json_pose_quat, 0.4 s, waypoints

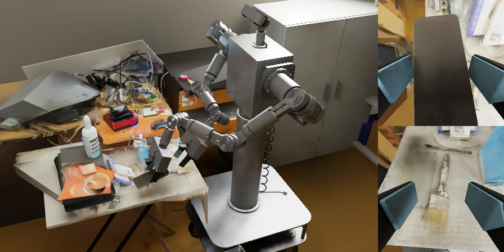R 385 12 70, 66 2 -75, 3 -100 0, 66. L 554 119 119, 37 -1 -93, -3 -100 -1, 74. Camera 872 1472 1322, -28 -77 -56, -94 34 0
{"right": {"position": [0.385, 0.012, 0.070], "rotation": [0.005, -0.935, -0.014, -0.354], "gripper": 0.066}, "left": {"position": [0.554, 0.119, 0.119], "rotation": [0.000, -0.982, 0.018, -0.190], "gripper": 0.074}}

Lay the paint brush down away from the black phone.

{"right": {"position": [0.390, 0.020, 0.025], "rotation": [0.022, -0.944, -0.059, -0.324]}, "left": {"gripper": 0.058}}
